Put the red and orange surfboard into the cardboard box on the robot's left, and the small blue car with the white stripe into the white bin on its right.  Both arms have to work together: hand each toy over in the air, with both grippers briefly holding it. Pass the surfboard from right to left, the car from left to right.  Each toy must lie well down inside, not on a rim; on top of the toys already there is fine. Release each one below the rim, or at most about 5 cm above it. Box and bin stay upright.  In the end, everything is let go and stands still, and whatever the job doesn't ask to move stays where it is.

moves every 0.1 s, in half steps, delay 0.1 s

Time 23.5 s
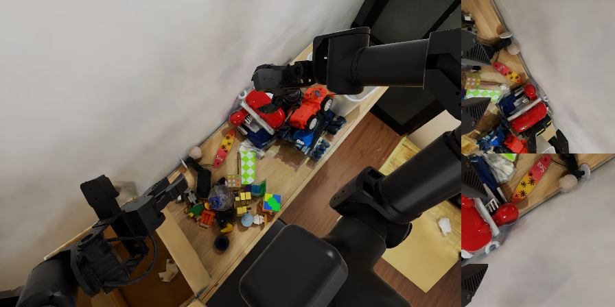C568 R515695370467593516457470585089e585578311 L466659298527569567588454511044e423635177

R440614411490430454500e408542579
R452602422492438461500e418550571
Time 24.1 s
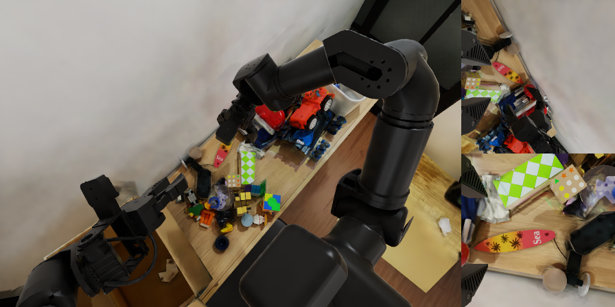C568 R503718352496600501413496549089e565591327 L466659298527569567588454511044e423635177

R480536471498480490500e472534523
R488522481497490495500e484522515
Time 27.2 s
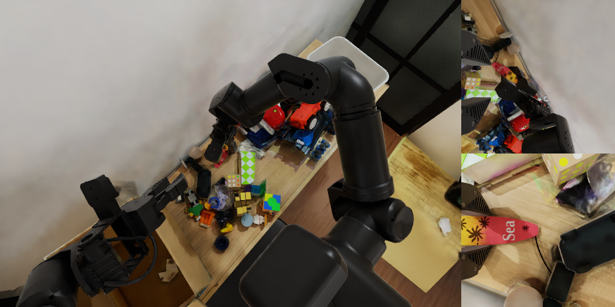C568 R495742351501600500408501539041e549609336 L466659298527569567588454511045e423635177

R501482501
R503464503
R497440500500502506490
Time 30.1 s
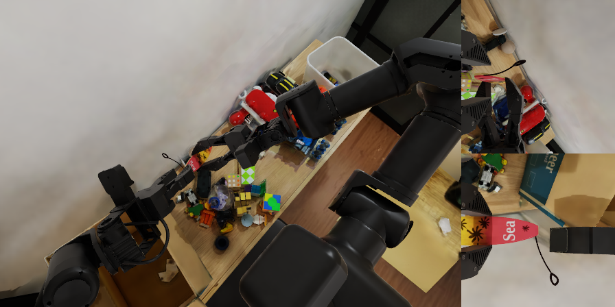C568 R475684319418556488453446570041e606609334 L469667307526568568589455511045e422638184

R491478486496504513490 L509514508
R495486490498502509490 L506510505
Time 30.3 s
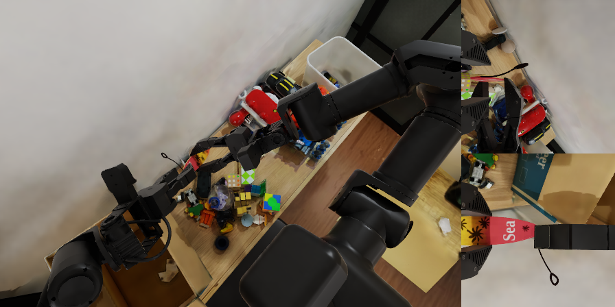C568 R474682318415551489457444571041e607610335 L470668308526568568589455511045e421638185

R497490492499500504490 L506510505
R494488495499502504490 L505510507
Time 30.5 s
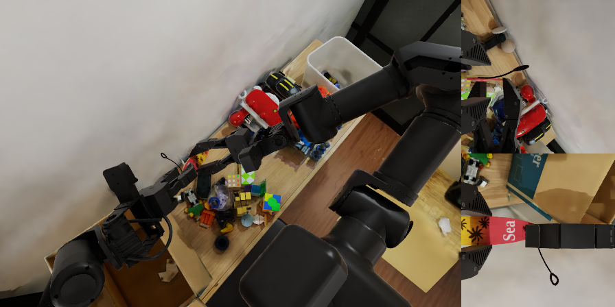C568 R474681317414550488458444572041e608611335 L470669308526568568589455511045e421639186

R494486495499502507490 L506510505
R497490495497502506490 L506510505
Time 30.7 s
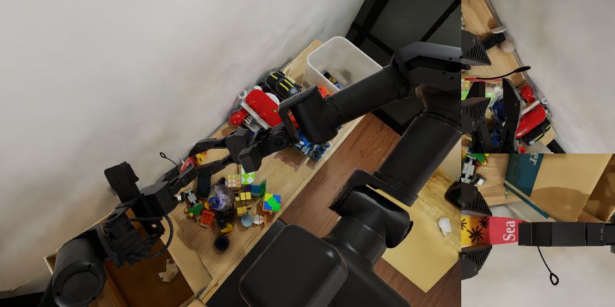C568 R473680316413548489460444572041e608612335 L470669309526568568589455511045e421639186

R497494495 L504508504
R497494497 L506510505
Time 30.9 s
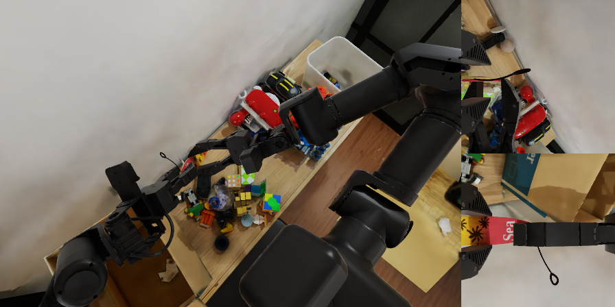C568 R473679316412547489461444573041e608612335 L470670309526568568589455511045e421639187

L505510507
L504510504e500496500
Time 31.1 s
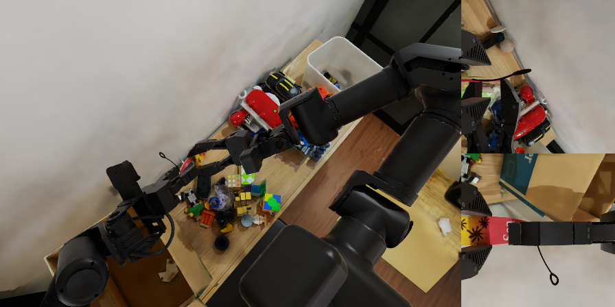C568 R473679316412547489461444573041e608612335 L471671310526568568589455511045e421639187

L504506501
hold
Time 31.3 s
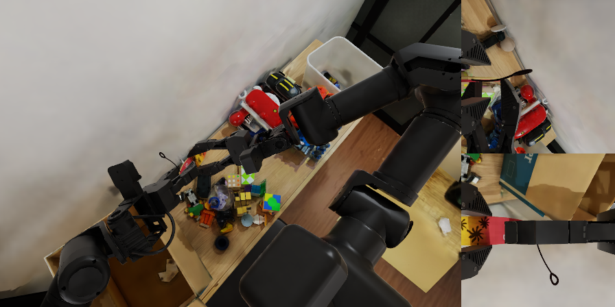C568 R473679316412547489461444573041e608612335 L470671310527568568589455511045e421639187

hold
hold
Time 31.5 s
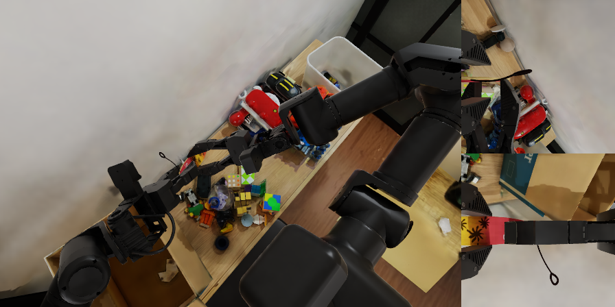C568 R473679316412547489461444573041e608612335 L471671310527568568589455511045e421639187

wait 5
L500500500501500499460
L500500500501500499460
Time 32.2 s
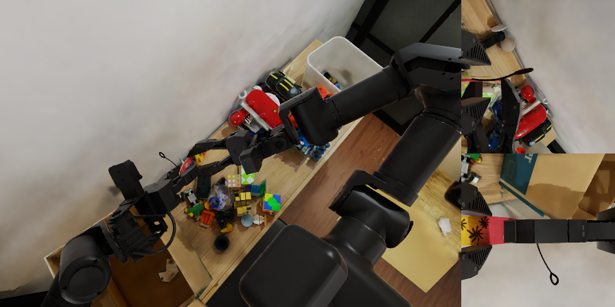C568 R473679316412547489461444573041e608612335 L471671310527568568589455510024e421639187

L499500499500500500467
L497500500500500500486
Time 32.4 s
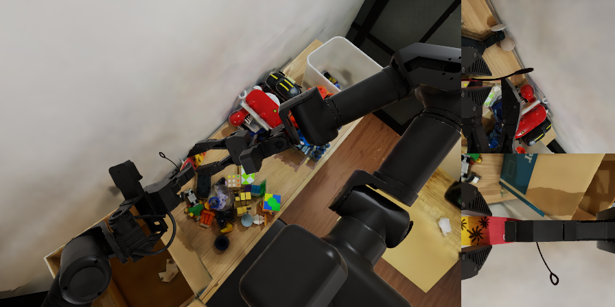C568 R473679316412547489461444573041e608612335 L470672310526568568589455511007e421639187

L503498500501500499495
L504498498501500499495
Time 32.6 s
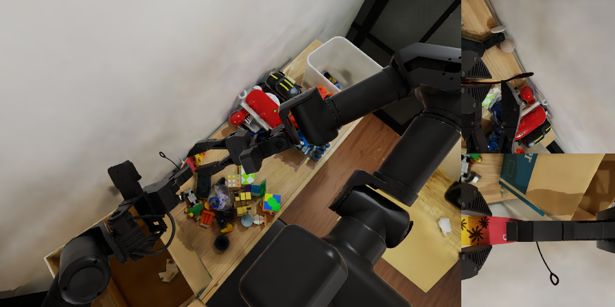C568 R473679316412547489461444573041e608612335 L470672310526568568589455511007e421639187

L504498498501502499495
L503498500
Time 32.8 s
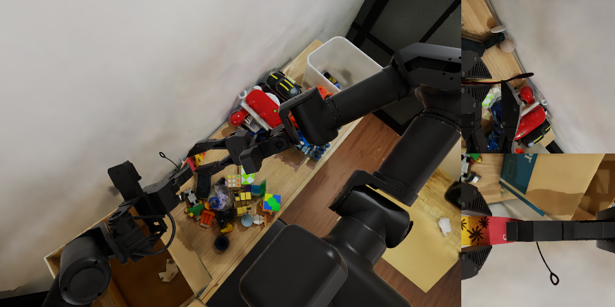C568 R473679316412547489461444573041e608612335 L470672310526568568588455511007e421639187

L504498501
L504498501
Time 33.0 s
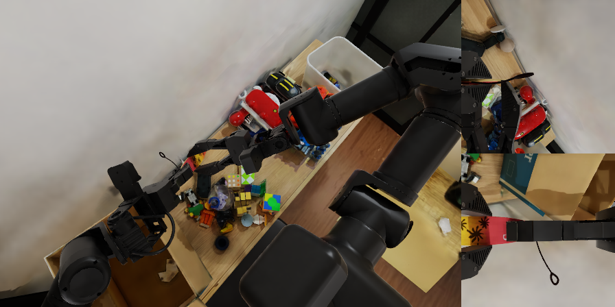C568 R473679316412547489461444573041e608612335 L470672310527568568588455511007e421639187

L503498500
L504498498
L506498500
L504498501
L504498498
L504498498
L504498501
L504498501
L504498498
L504498498
R500500500501500501522 L504498501
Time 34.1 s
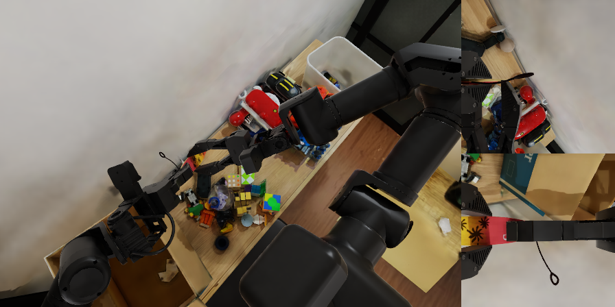C568 R473679316412547489461444573041e608612335 L470672310527568568588455511007e421639187

R501500501501500501522 L504498501
R501500501500500500518
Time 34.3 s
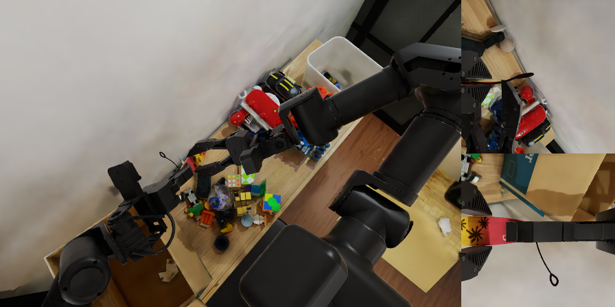C568 R473679316412547489461443572055e608612335 L471671310527568568588454510007e421639187

R499498501499500501508
R503492503 L496486486
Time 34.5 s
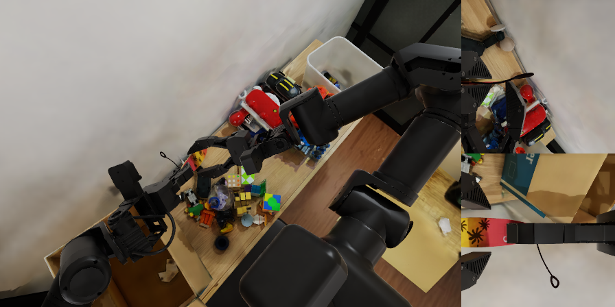C568 R473679315412547489460443572061e608612335 L471671310527568568588454510007e421639187

R509490505 L491474474
R510484507 L478460462503498500495
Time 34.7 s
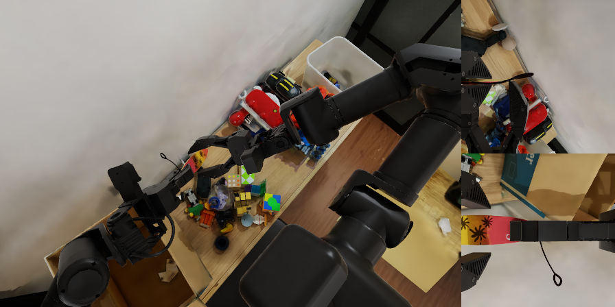C568 R474678316412547488460444572062e610612334 L470668306528568568588454510007e422638183

R513482506 L473454452503496500495
R512484505 L475458456
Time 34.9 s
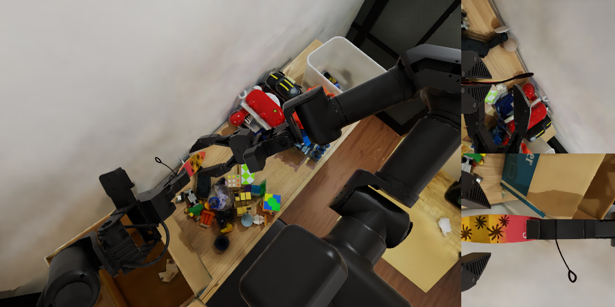C568 R476677316412547488460444572062e612612333 L468665302528567569588453511007e422637180

R515482508 L472462456507494495495
R517480508 L465466450509492492495
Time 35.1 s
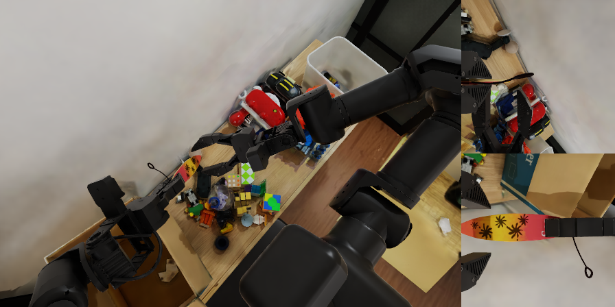C568 R478676317412547488460444572062e614610330 L464660297528565571586451511007e424638171

R519478509 L464468444511490491495
R519478509 L466470445512490489495
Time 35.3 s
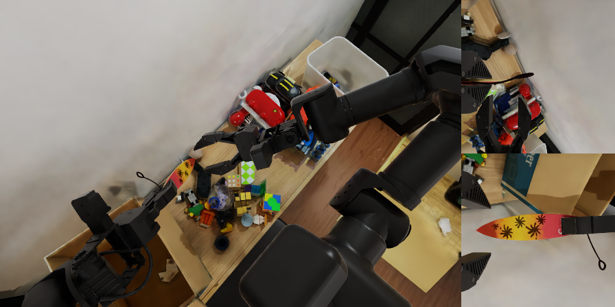C568 R479674317412547488460444572062e616609328 L462658292527562574585448512007e425639165

R518478510 L464472444514490491495
R518478510 L461476444512488489495
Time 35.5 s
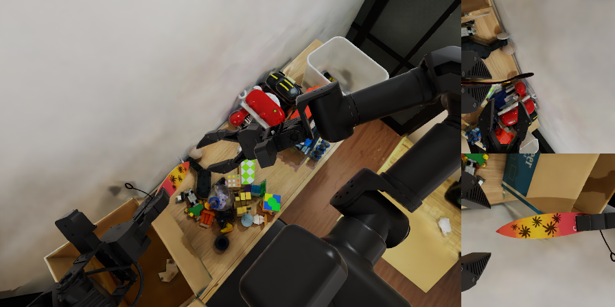C568 R481672317412547488460444572062e618607325 L458654286527557578582444512007e428641156

R516482509 L461476444512488489495
R513486506 L464476444512488489495
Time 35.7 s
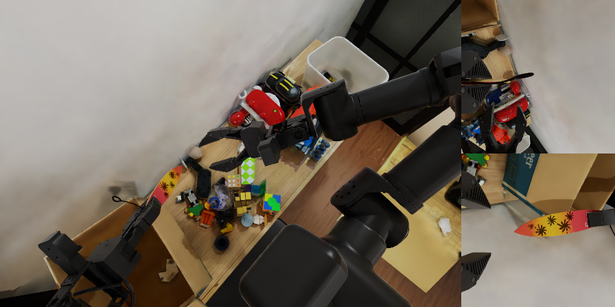C568 R483671318412547488460444572062e619605323 L454652281526552581579440513007e433642148

R512486505e507478477 L463476443512488489495
R509488505e503480481 L464480441512488489495
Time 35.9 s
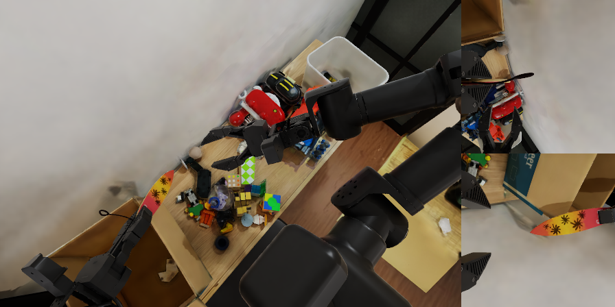C568 R484669318412546488460444572062e620603321 L451649275525547585576437513007e438644141

R507492507 L464482441512486492495
R506492505 L464482441512484492495
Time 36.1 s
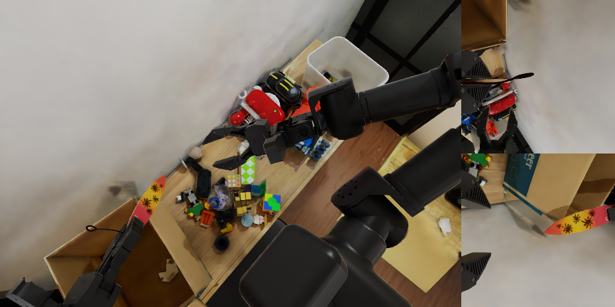C568 R485669318412547488460444572062e620602319 L447647269522542588573433514007e444646134

R502494504 L465484440511482494495
R500496503 L468490437508482494495
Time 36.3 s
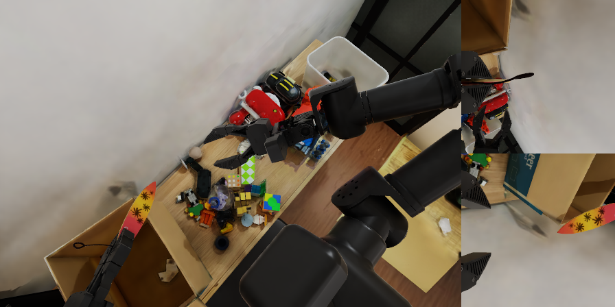C568 R485668319412547489460443572062e621601319 L442645261516537591570430516007e453648126

R500496503 L472494435508482494495e571536456
R499496501 L474504433506478500495e579542460
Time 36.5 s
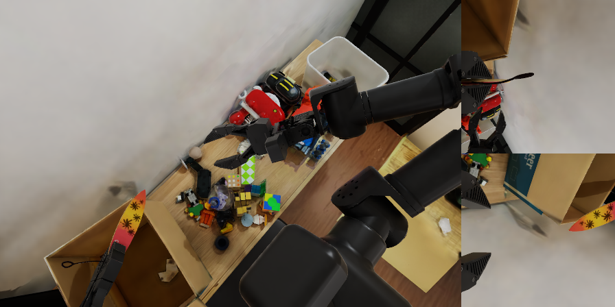C568 R485668319412547488460443572062e621601319 L439645254510535593567429520007e461652122

R499498501 L478516435502476504495
L483520441499478504495
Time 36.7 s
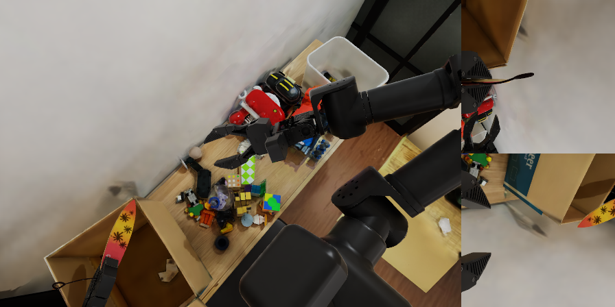C568 R485668319412547488460443572062e621601319 L437646249503535594567429524007e467655119

L486538455492484509495
L489556464484488515495
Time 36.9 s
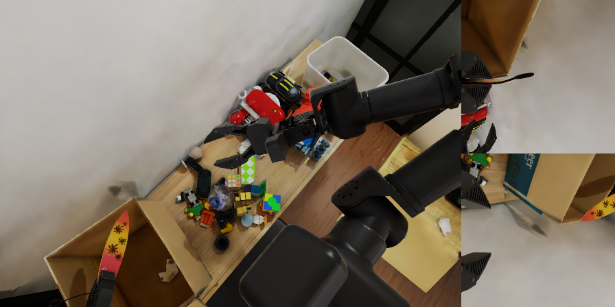C568 R485668319412547488460443572062e621601319 L436650244496537593567432530007e474657117

L494550473485492514495
L495552485481498515495
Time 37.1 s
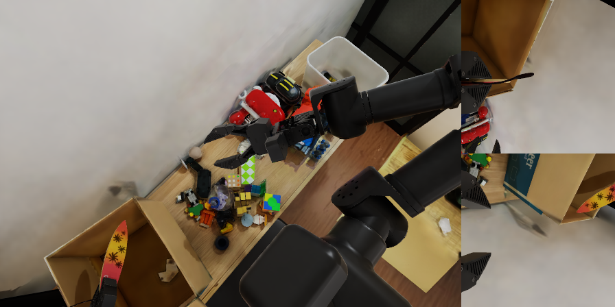C568 R485668319412546489461443572062e621601319 L435656241491542590570438536007e477658116

Re494490497 L497564492476502518495
Re493488496 L501546496482502511495
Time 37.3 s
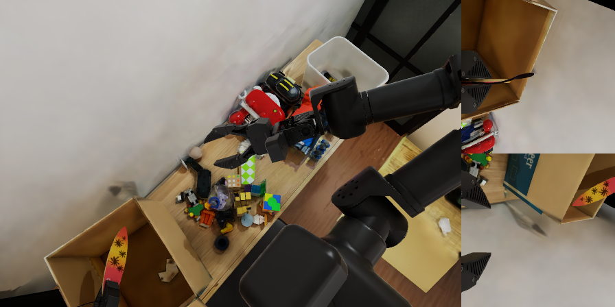C568 R485668319412546489461443573062e620601318 L434662240488549586574446541007e477658116

L503546500484504509495
L500560503477506514495
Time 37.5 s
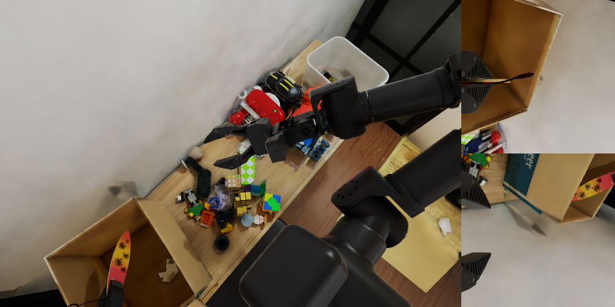C568 R485668319412546489461443573062e620600318 L434667239487554583576452543007e475658116

L504550504479506511495
L503534503488504508495
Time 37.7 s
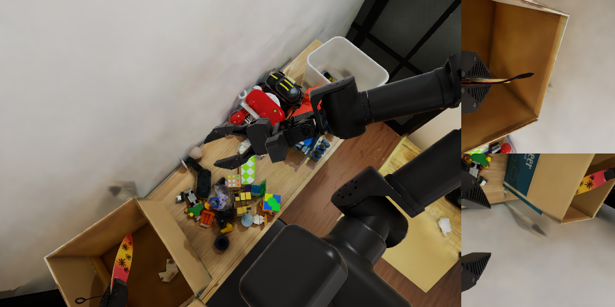C568 R485668319412546489461443573062e620600318 L434672240487559579579458544007e473657117

L500518500493500505540
L503506500497500500540
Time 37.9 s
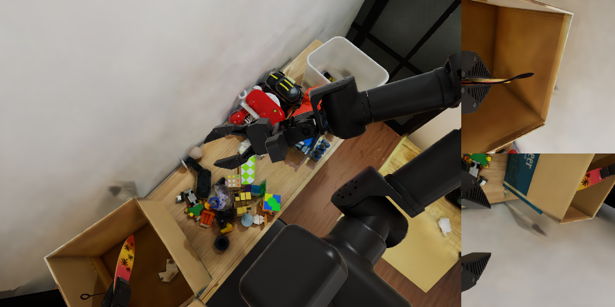C568 R485668319412546489461443573062e620600318 L434674240486561578580461545022e472656117

L500500500500500500537
L499500499500500500518
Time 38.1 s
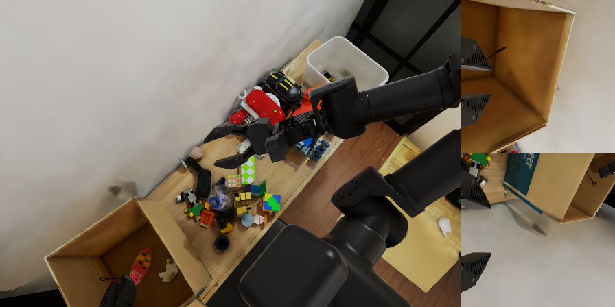C568 R485668319412546489461443573062e620600318 L435674240486561578580461545043e472656117

L499484499500500500516
L496468499500500500511
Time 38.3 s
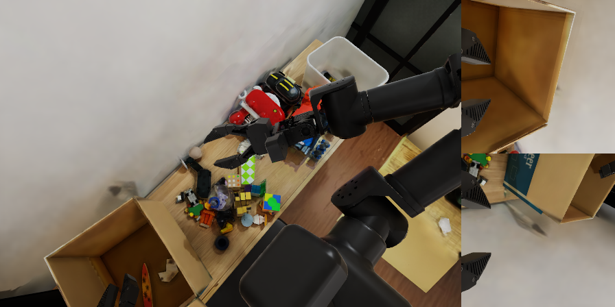C568 R485668319412546489461443573062e620600318 L435672240486561578580461545054e471655117

L491448498500500500525
L490438496500498500520
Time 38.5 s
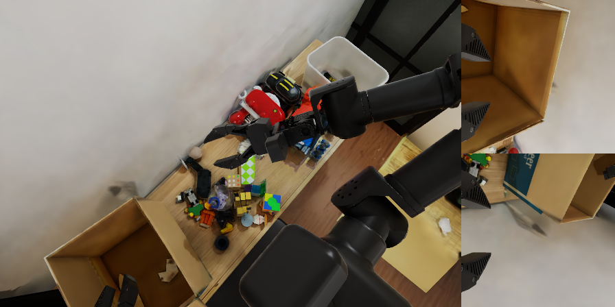C568 R485668319412546489461443573062e620600318 L435666240487561578580460545067e469653118

L487446496500498503514
Re493490496 L490456496499500501522
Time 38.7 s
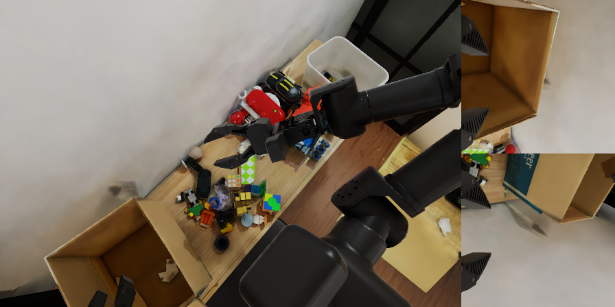C568 R485668319412546489461443573062e620600318 L434662240486561578580461545075e467652119

Re493490496 L491460498500500500518
L491464498501498501513
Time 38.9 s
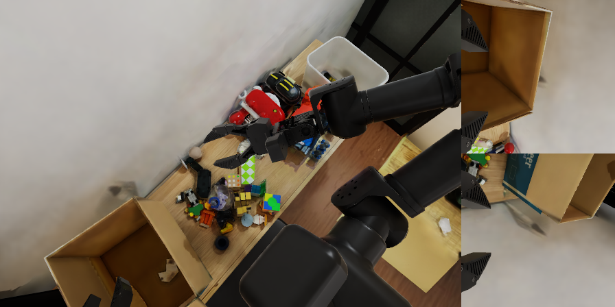C568 R485668319412546489461443573062e619599318 L434658240487561578580461545088e465650119

L494472497499498501505
L496478499
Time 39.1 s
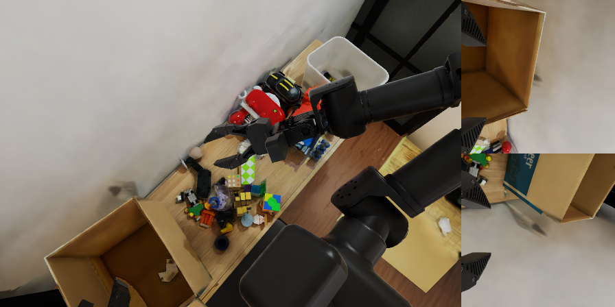C568 R485668319412546489461443573062e619599318 L433655239486561578580461545093e464649120

L496486499
L496488499500500500507
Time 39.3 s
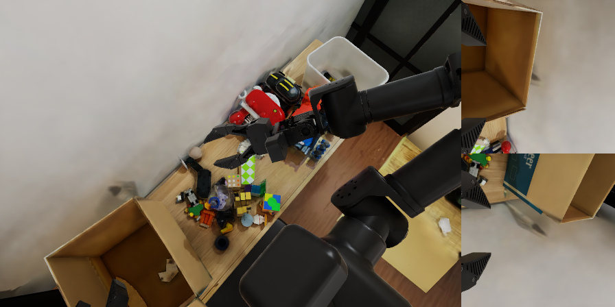C568 R485668319412546489461443573062e619599318 L433653240486562578580461545094e462648121

L496488499500500500507
L496490499500498500506
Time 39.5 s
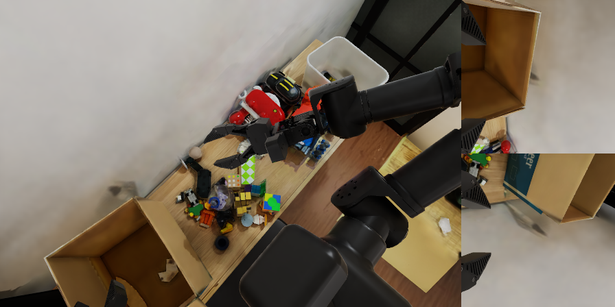C568 R485668319412546489461443573062e619599318 L433652240486561578581461545098e462648121

L499490499
L499490499
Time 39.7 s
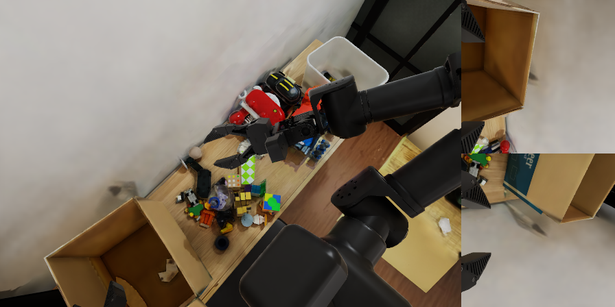C568 R485668319412546489461443573062e619599318 L433651239486562578580461545100e462647121

L496490499
L496494499
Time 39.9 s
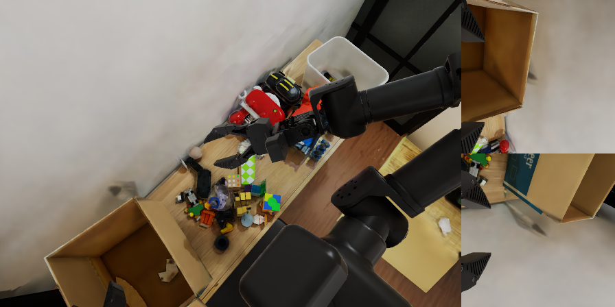C568 R485668319412546489461443573062e619599318 L433650239486561578580461545100e461647121

Re494492497
Re494492497 Le505490497
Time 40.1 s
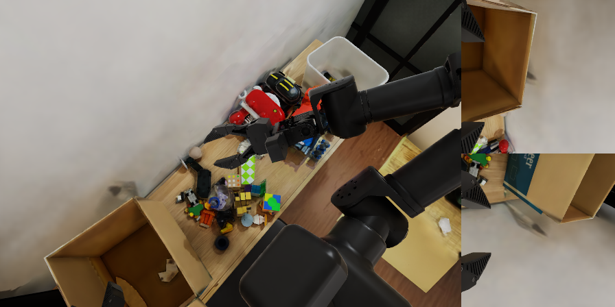C568 R485668319412546489461443573062e619598318 L433649239486561578580461545100e461647121

Le505490497
hold
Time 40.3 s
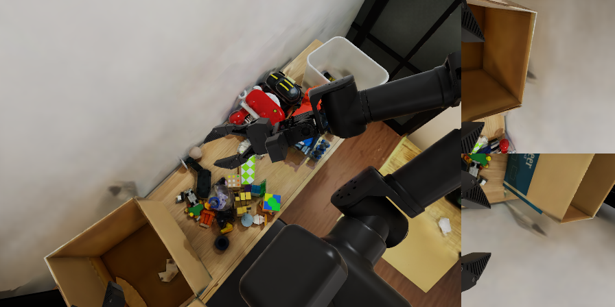C568 R485668319412546489461443573062e618598317 L433649240486562578580461545100e461646121

hold
hold
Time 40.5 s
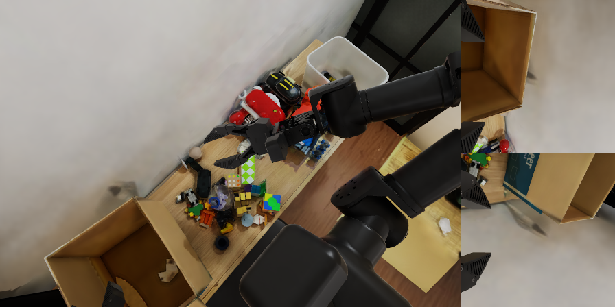C568 R485668319412546489461443573062e618598317 L433649239486562577580461545100e462646121

hold
hold
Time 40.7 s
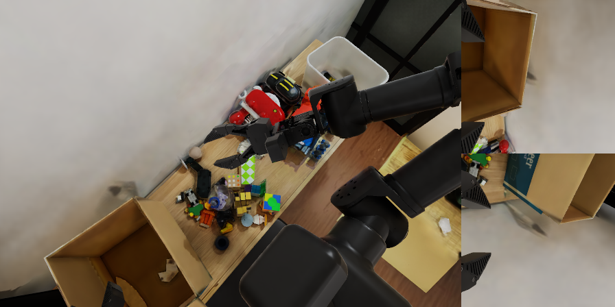C568 R485668319412546489461443573062e618598317 L432649239486562577580461546100e462646121

hold
hold
